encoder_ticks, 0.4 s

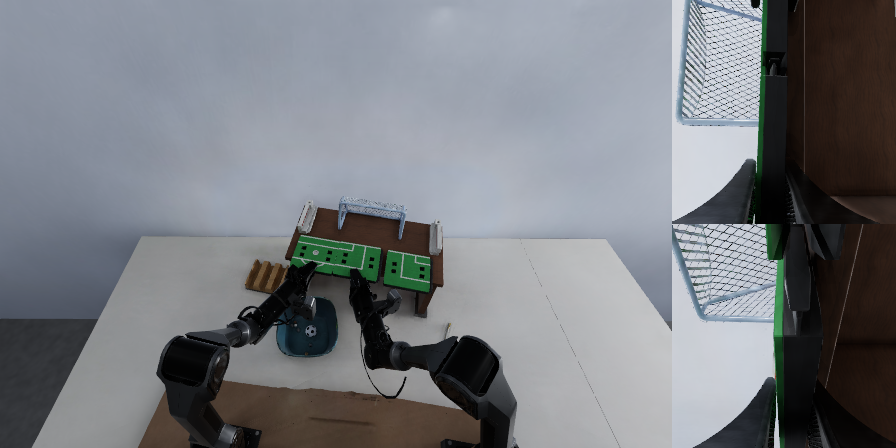R joints 52 111 -48 41 -66 70, 397 5 222, 96 27 0, 0 0 -100, 14. L joints -2 97 -34 28 -62 76, 411 126 223, 83 -55 0, 0 1 -100, 14. Camera -93 33 987, 66 4 -75, 7 -100 1
2638,3306,1506,2511,1297,2844,14,2025,3154,1663,2367,1345,2913,14

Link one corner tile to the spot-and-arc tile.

2650,3306,1503,2513,1300,2839,0,2022,3161,1655,2346,1351,2921,0
